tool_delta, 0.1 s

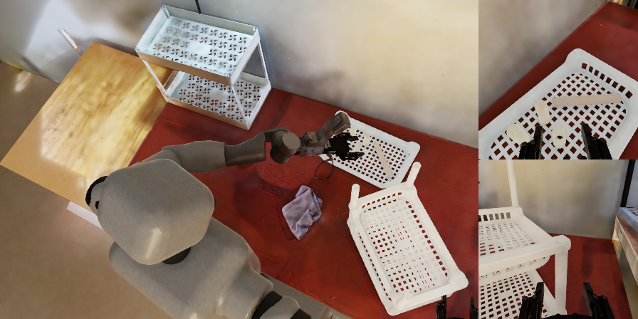R 303 1115 129, 20 9 98, 98 0 -20, 52. L 129 1178 602, 83 54 18, 21 0 -98, 51. Camera 1240, -18 88 44, 98 20 0

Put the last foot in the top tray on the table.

R500500500500500500501 L516497491501501500501
